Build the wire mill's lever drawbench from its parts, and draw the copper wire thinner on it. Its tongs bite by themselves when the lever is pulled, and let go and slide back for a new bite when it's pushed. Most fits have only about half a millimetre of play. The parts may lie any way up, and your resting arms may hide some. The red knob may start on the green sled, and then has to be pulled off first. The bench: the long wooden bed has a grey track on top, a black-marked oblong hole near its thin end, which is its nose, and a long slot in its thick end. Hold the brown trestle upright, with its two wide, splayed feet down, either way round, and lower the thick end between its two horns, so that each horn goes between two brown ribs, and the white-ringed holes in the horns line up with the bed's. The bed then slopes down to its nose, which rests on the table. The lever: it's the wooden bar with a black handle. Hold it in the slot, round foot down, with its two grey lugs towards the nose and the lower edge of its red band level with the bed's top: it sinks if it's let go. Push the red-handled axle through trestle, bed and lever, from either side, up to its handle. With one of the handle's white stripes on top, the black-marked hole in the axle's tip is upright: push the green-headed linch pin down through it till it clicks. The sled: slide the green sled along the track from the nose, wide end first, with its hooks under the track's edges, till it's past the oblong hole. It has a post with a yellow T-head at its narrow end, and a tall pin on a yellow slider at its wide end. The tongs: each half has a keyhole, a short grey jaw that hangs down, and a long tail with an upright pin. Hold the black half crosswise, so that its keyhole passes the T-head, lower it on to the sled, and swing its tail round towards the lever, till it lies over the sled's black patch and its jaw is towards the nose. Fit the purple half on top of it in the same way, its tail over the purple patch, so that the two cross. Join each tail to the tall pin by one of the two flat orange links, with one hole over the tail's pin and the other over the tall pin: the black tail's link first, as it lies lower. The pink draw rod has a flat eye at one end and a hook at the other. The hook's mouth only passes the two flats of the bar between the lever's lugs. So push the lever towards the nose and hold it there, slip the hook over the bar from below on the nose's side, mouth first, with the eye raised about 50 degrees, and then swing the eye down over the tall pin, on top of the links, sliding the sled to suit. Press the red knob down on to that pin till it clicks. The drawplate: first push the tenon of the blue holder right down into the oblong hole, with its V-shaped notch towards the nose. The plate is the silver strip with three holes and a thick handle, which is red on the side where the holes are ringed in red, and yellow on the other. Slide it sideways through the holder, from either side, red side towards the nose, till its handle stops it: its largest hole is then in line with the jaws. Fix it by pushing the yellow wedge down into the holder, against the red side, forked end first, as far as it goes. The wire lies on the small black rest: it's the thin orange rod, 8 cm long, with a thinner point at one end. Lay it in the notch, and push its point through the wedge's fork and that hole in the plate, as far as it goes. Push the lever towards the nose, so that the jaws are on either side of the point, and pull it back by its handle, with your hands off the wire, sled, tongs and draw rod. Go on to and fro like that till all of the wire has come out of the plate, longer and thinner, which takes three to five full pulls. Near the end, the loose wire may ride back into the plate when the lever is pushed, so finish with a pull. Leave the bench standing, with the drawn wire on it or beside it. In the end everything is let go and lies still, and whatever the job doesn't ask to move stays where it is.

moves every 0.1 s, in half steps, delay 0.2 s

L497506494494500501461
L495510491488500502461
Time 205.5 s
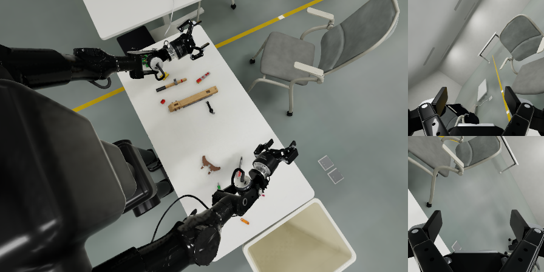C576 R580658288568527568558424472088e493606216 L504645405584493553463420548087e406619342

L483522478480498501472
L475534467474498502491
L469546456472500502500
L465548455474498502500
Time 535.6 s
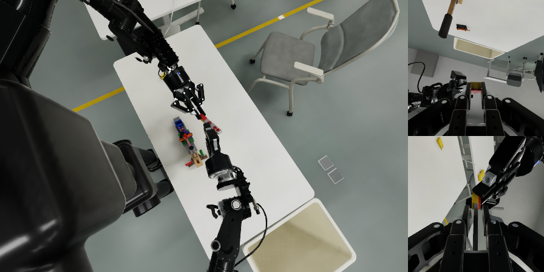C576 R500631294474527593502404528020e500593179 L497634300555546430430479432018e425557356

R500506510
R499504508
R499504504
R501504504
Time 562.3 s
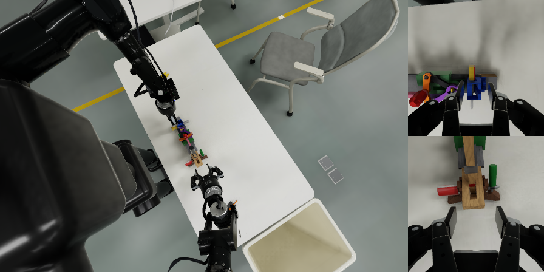C576 R497690261477578559594502535054e505588190 L463689315503599488546488412042e438574349

R524492468490522498500 L516468566518488487500e496454501
R524492468490522498500 L512472569519488489500e501454494
R525492468490522500500 L514474567518490487500
R525494464488522500500 L507482572518490485500
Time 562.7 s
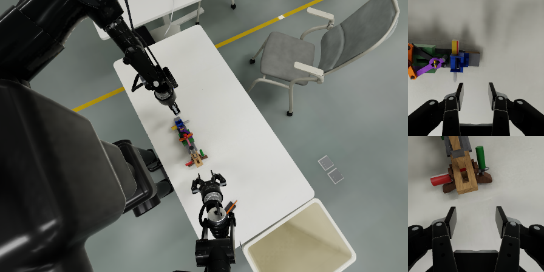C576 R501689255487582555598503519054e506584185 L466682328511599502553496415042e436566350

R525496464488520500500 L497488571516490487500
R527496464488520500500 L490494570516488487500e492486503
R529498461488522500500 L486500571518488487500e498492500
R527500464490522500500 L485502565516490487500
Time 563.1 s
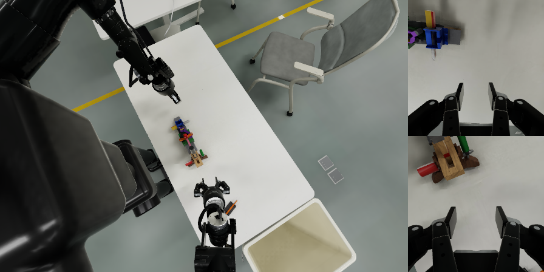C576 R506688248495587549600504504054e505581181 L468679342520597515559501419042e434562351

R527502464488522500500 L481508562514490488500
R529504461486522500500 L469518565516488487500
R527504462488520500500 L467522560514490488500
R529506463488520502500 L460528555514490488500
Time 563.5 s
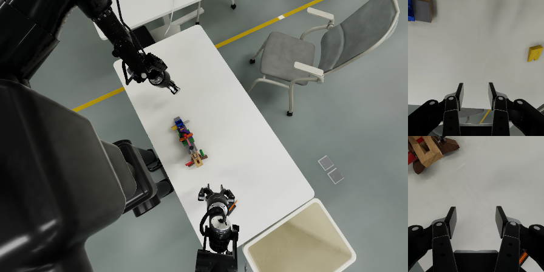C576 R512688242501590543599504489054e505579179 L466680355527592527565504424042e433562353

R529508461488520502500 L458530557514490488500e488544512
R531508461488520502500 L455534551514490488500
R530512459486522502500 L455538547514490486500
R530514457484524502500 L449544540514490488500
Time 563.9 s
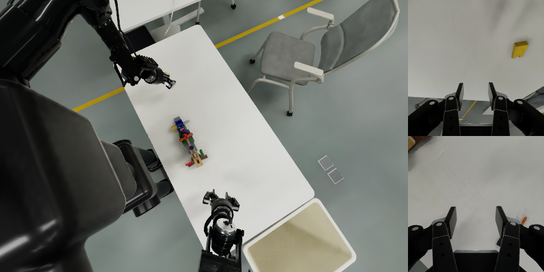C576 R518690234506594533596503473054e504578178 L459685369535584541571505430042e428571356

R525514464486520504500 L447542538513490490500
R523518466486520504500 L434546542511484490500
R525522464484522504500 L431552539512486488500
R517516475490516503500 L443542527509490493500
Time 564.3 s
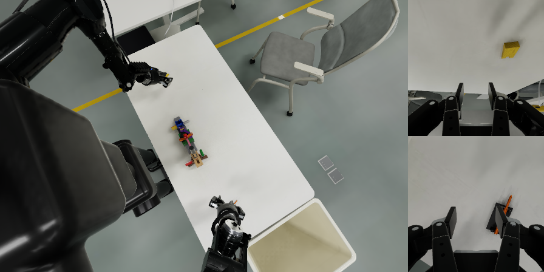C576 R524692227508597524591502459054e504579178 L455690376542576550574504433042e418583360

R515516480491514505500 L436544520508490497500
R513520478489516506500 L462534516509492493500
R512516484492512503500 L455534511506492497500
R506516487493512505500 L464530505505494495500e452542475
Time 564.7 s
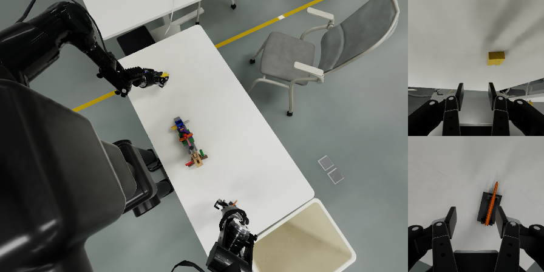C576 R529696220508599513584501446054e505581181 L447698383545567559579502438042e400598359

R506516487491512505500 L477526506505496493500
R505514491492510503500 L470530501504496497500
R501508494496506503500e507496521 L484516498
R501510494496504503500e508496525 L488512498502498498500
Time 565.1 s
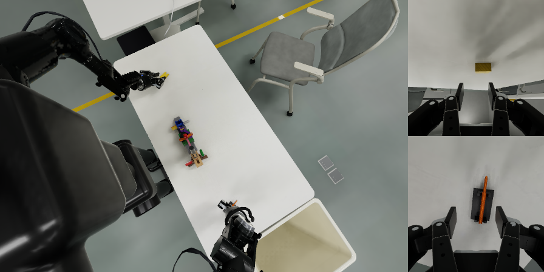C576 R531699217506600507579500439054e505584184 L442703385546562564581501441042e391606355

R508508497496504501500 L490510501e473520480
R506510497496506503500 L486514500502498498500e472524478
R501508494496504503500 L484514498
R499508494496504503500 L490512498502500498500
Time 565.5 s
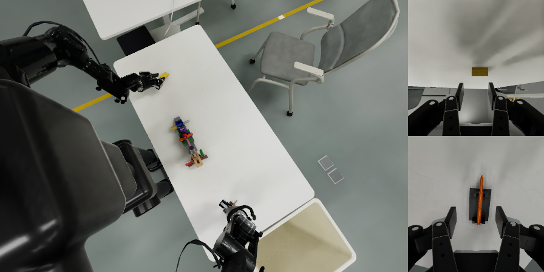C576 R532701216505600504576499435054e506584188 L441705386546559566582500442042e387610352

R499510492495506505500e504502524 L496506501
R499510494496506503500e504500526 L496506499
R504504501 Le475512483
Le476510485
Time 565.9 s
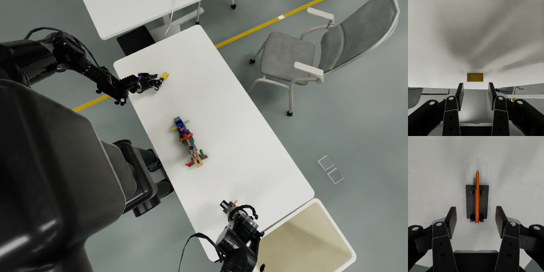C576 R532703214502600501573499432054e506585190 L439707386547558567582500442042e385612349

L487506496
L493504497
hold
L502498502
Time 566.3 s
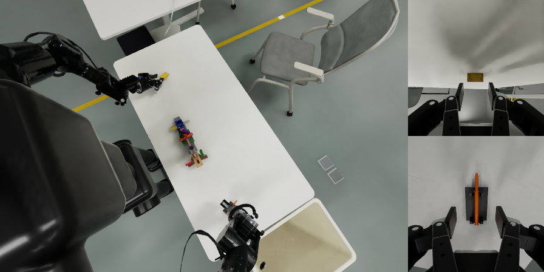C576 R532703215503600501573499432054e507585192 L439707386547558567582500442042e382613348

hold
hold
hold
hold
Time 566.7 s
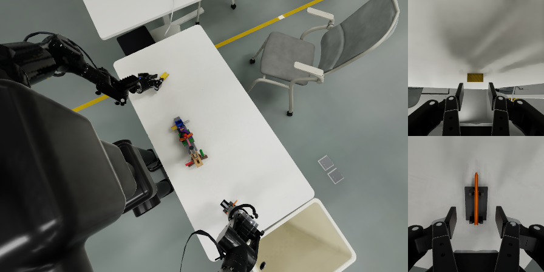C576 R532703215503600501573499432054e507585192 L439707386547558567582500442042e382613348

R500506500498500500464 L505502503
R498510500498500502464 L509504507
R494510499500500502476 L509504505
R495510497500500500494 L509504507e489514483
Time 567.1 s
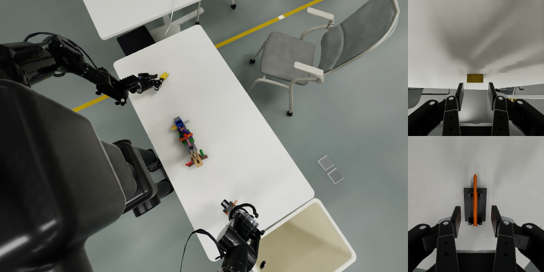C576 R532704215503600501573498432034e506586193 L439707386547558566582500442042e382614347

R497512496 L509506509500498500500e487518480
R500510498e501502518 L496510503
R498510498e501502520 L500510500
R502510502 L505508507
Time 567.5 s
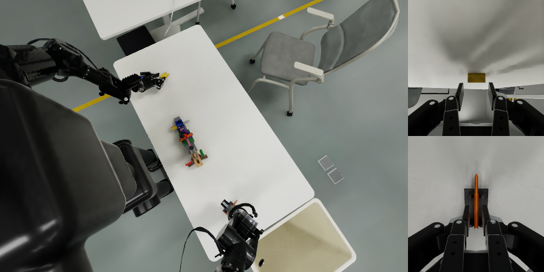C576 R532706214502600501573499432019e506587194 L441708388547558567582500443042e382616345

R500508502 L505504505e491512483
R498510498 L507504505e491514481
R498512498 L498512502
R496510499 L500508502
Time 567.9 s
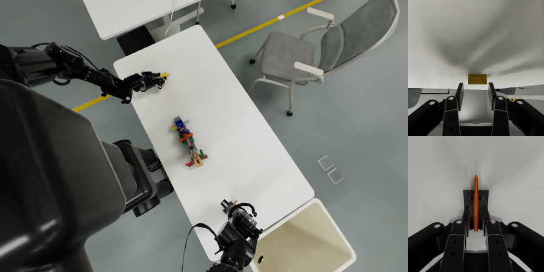C576 R532707215503600501573499432019e506588196 L442709389547558567582500443042e381617343

R496512499 L503504506
R498514498e496510517 L503504508
R498510498e498506516 L501502506e494510485
R500506502 Le489510483
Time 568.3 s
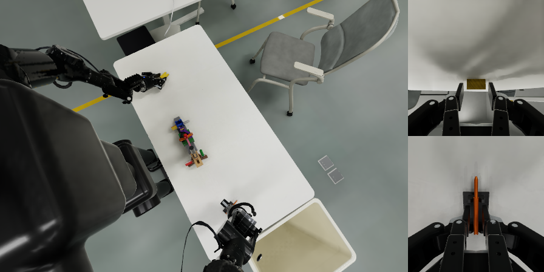C576 R532709214502600501573499432019e505590197 L442710390546558567582500443042e381619342

R505506503 L493506495
R500506500 L497504496
R497504496
R497502496
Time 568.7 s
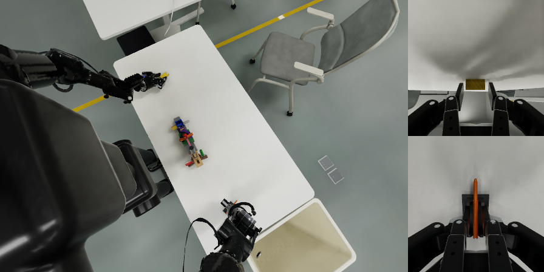C576 R532711215503600501573499432019e505591199 L442710390546558567582500443042e380620340

hold
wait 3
R500500498500500500481 L500500500500500500474
R500500500500500500481 L500500500500500500474
R500500500500500500492 L500500500500500500483
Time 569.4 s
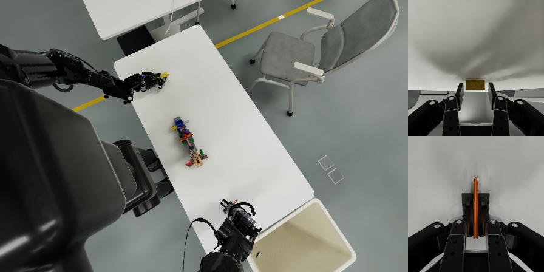C576 R532711215502600501573499432014e505591199 L442710390546558567582500443038e380620340

R500500500500500500495 L500500500500500500490
R500500500500500500495 L500500500500500500489
R500500500500500500495 L500500500500500500489
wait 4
R500482500 L500482500
R500464500 L500464500
R505452507507506495495 L500456498492498501490
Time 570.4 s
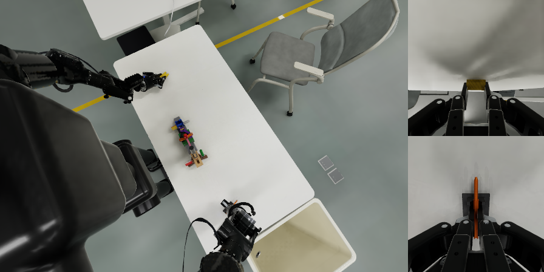C576 R532711215502600501573499432006e505590199 L442710390546558567582500443028e380619340

R504450516515510492495 L499456494482496503490
R501448530525514488495 L504452485472494504490
R502446542528516486495 L505450477467494507490e468452527
R499446549528516486495 L510452472469496507490e475458522
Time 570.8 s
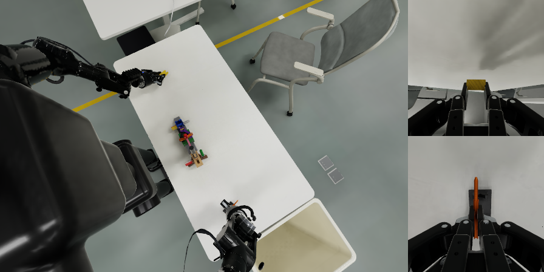C576 R532702217506599508571501429006e507582193 L443702388544566561584496445028e375613345

R498446553528514488495 L507460469468494505490
R498462539521510493495 L507472477478496503490
R500464538519510493495 L511468480482498503490
R498458553521512491495 L511472468477496506490
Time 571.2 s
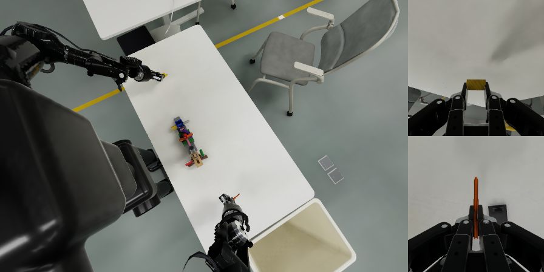C576 R531693226516596524564508424006e507576185 L444695381538580547586488451028e371605350

R496458553521510493495 L516470471478496503490
R496460553521508493495 L516472471478496503490
R496458557521510493495 L513474468476496504490
R493458562523510494495 L518468473480496503490
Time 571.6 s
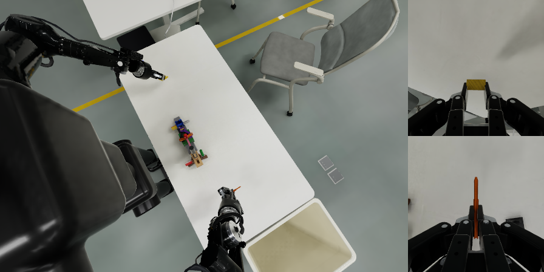C576 R531684237524589537559517421006e507574181 L446690374534588532588482457028e372601353

R493460560523508494495 L520470471480496503490
R493460560521508495495 L524468474480496501490
R491460562521508495495 L522472470478496501490
R492476542514504498495 L511484482488498502490
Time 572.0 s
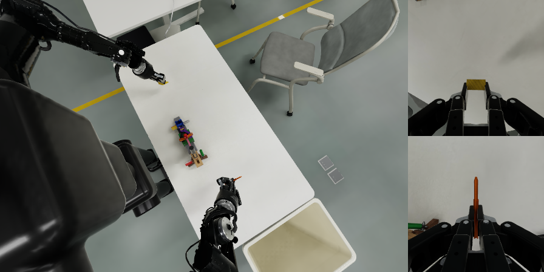C576 R530677248531582548556526421006e506574180 L448686366530594519590479463028e377593359

R490478540514504498495 L513484482488496502490e522476513
R494468554520506497495 L515484467480492503490e524476513
R488462569522506497495 L523478466480494501490
R492478542514504498495 L515486481488496500490
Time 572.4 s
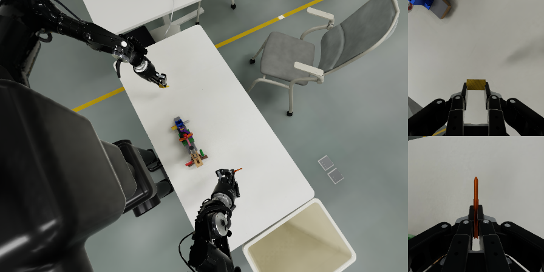C576 R529669259537573557552535422006e506575181 L451682359527596504592475470028e381588362

R488478544514502498495e499520506 L511490480488496500490
R492470554520506497495 L511492466480492503490e521486507
R488462567524506498495 L514490457476492504490e526484508
R488480540514502500495 L517488481488496500490
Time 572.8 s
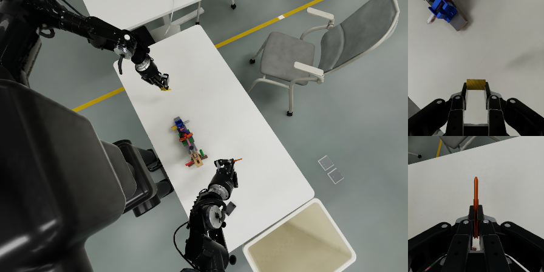C576 R529663269541565564550542425006e506578183 L453680352526596493594473478028e385586363

R490478542516502498495 L517492479488494500490
R492470556522506497495 L512496462480490501490
R490464566524506496495 L516494455476492502490e523492505
R488466567524504498495 L514498455476490502490e527490504
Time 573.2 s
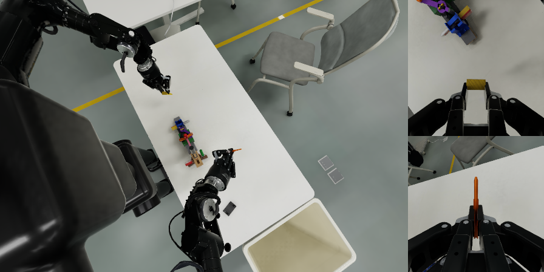C576 R527657278545555571549551429006e506582187 L456678346526595482595472486028e388584364

R490464566528504498495 L525494462478488499490
R490470556524504496495 L519498463480488501490
R488472556526502498495 L516506457476486502490
R489466562530502498495 L517510449470482501490e522508499
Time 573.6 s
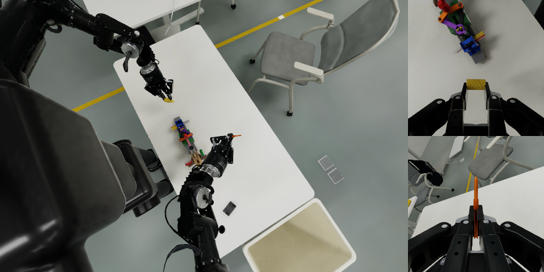C576 R526650291549540577548562438006e506588193 L459677337527591468596471499028e392584364

R492480540520502499495e482542513 L509508466480488501490e523494503
R491486534518502499495e479544507 L513506476484488500490
R497486533522504499495 L519508467477482497490
R494490525516502500495 L504512473484488500490
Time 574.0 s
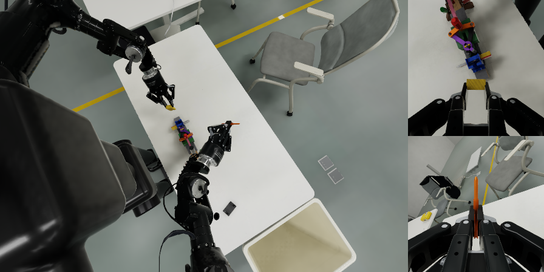C576 R525644301551525582548571449006e503595197 L462679329530585456595473514028e395586364

R495490521514500500495 L501514478486488500490
R497486523518502499495 L507514479484484498490e510510497
R496492517512502500495e476534502 L501514482486488500490e512504498
R496496513510500500495e475532498 L504510487490490500490
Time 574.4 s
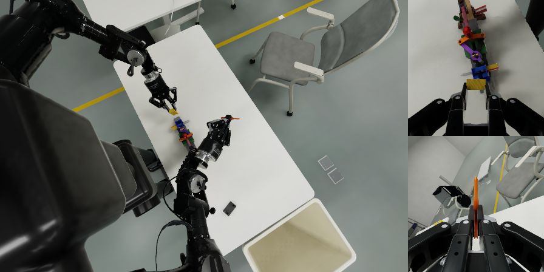C576 R524641306552514584549576457006e499602199 L464680324537578449593474527028e396589363

R499498508510502500495 L508508489490488498490
R497498509508500501495 L500512486490490501490
R497496509508500501495 L500512490492490501490
R501496506508502501495 L502510490492490499490
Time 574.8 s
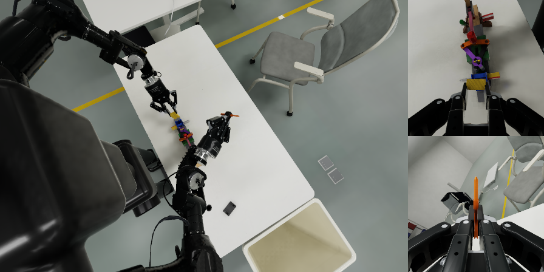C576 R524640308553508585549579462006e496607199 L465682322541574446590476536028e397591362

R499496506506502499495e482520499 L501510492492492499490
R501496506504500499495e481520497 L501508492494494499490
R500502502504500501495 L501508494494492499490
L499506494494494499490
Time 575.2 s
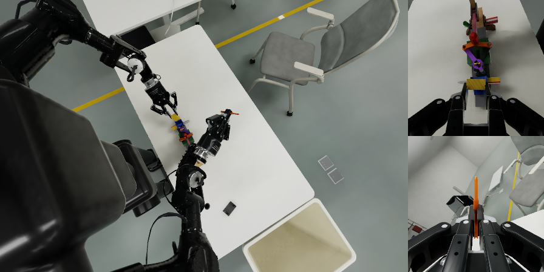C576 R524638310553503585549580467006e493610200 L466684320545570445587478543028e396594361

L497506496
hold
hold
hold
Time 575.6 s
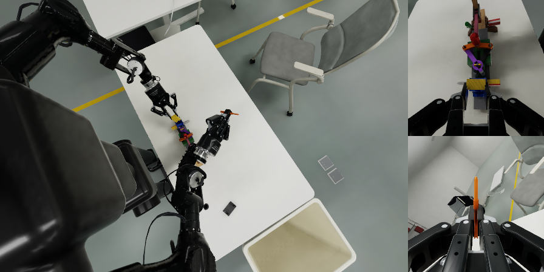C576 R524639310552502585549581468006e492611200 L466685319547568444586478546028e396595361

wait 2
L500502498
L499506496
L500508498
L500508498
L502508498
L502508498500498500490
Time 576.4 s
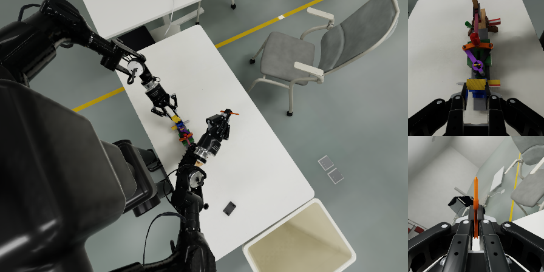C576 R524638310553502585549581468006e492611200 L466686319548568444586478547028e396596360

L500506498
L495504497499502504490
L500502498495504509490
L506500501494504511490
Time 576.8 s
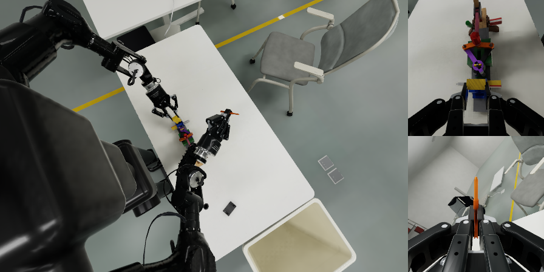C576 R524638310553501585549581468006e492611200 L467687318548568445585478548028e396597360

L508500501494504513490
L510500500494504515490
L509502503492504517490
L509502505491504518490e550494495
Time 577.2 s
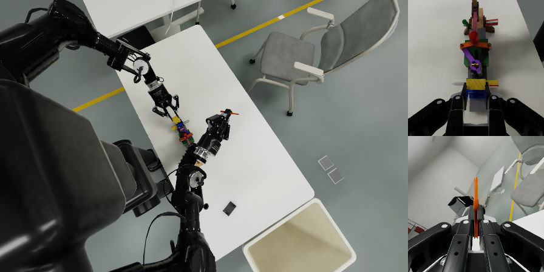C576 R524638310553501585549581468006e492611200 L467688318540569440588489546028e401597360

L507504503496502511490e544490497
L507504503501502504490
L502504500
L498506500499502504490
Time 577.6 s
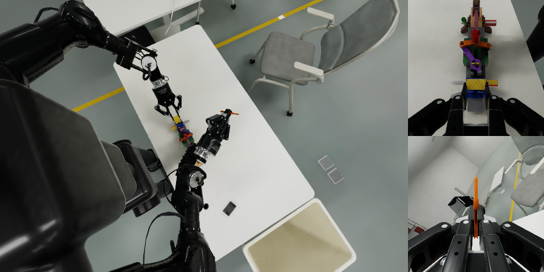C576 R524638310553501585549581468006e492611200 L468688319532570436589500545028e408597359

L498506500e524492496
L500506500e526488498
L504504499
L504504499
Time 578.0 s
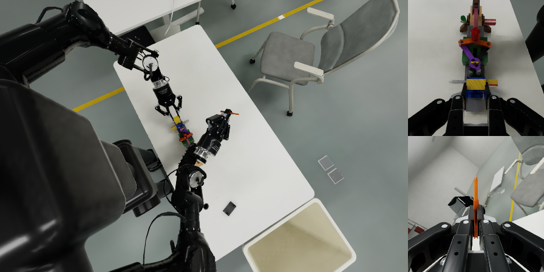C576 R524638310553501585549581468006e492611200 L467690319531570435589503545028e410597358

L502506498
L500506498
L498508498e520494497
L498508498e524492496
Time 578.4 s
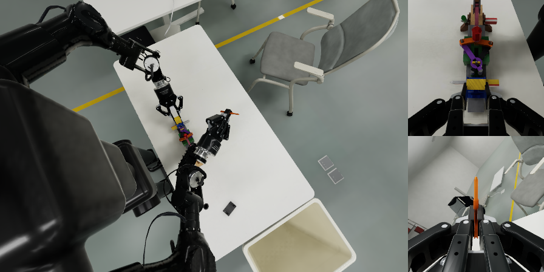C576 R524638310553501585549581468006e492611200 L468690319530570435589502545028e413597358

L502506500
L504506497
L502508498
L499508496
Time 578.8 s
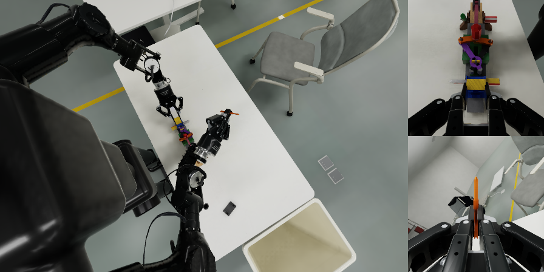C576 R524638310553501585549581468006e492611200 L468692318530570435589502545028e416596357

L500506498e516496496
L500504498e518494495
L502502500
L502504498
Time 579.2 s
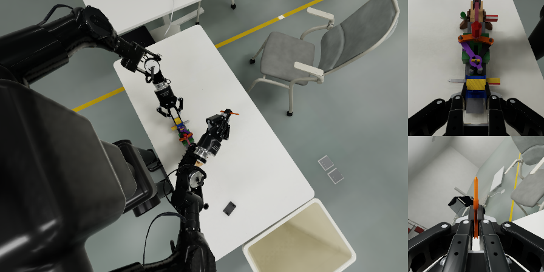C576 R524638310553501585549581468006e492611200 L468693318531570435589503545028e417597356

L500504498
L500506498
L500506498
L500500500
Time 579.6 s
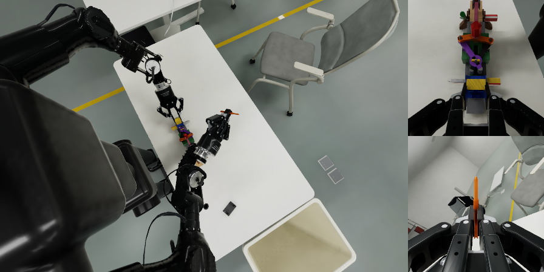C576 R524638310553501585549581468006e492611200 L469693318530570435590502544028e418597356

hold
hold
hold
hold
